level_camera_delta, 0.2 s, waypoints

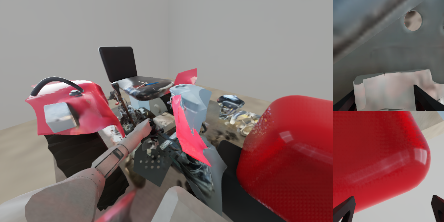R 400 202 76, 44 59 68, -60 -37 71, 89. L -114 777 615, 21 97 -8, 13 -11 -98, 64. Base. Head 33 35. Camera 799, 0 57 82, 100 1 0

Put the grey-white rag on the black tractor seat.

R500500500500500500501 L499503498500500500467 B500500500
